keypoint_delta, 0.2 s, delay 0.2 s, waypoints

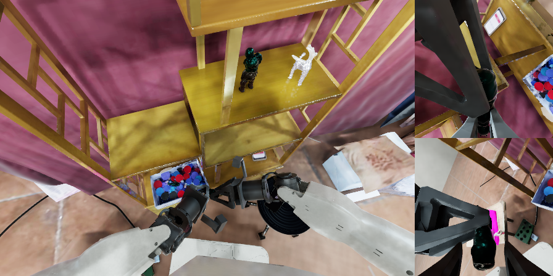R 23 642 147, -92 39 1, 33 78 54, 42. L -10 643 160, 42 63 65, -34 77 -53, 11. Base. Head 6 62. Camera 1099, 0 88 47, 100 0 0

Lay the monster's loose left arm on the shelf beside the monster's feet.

R500500500503511507495490493 L500500500502496502499503498 B500500500 E500500
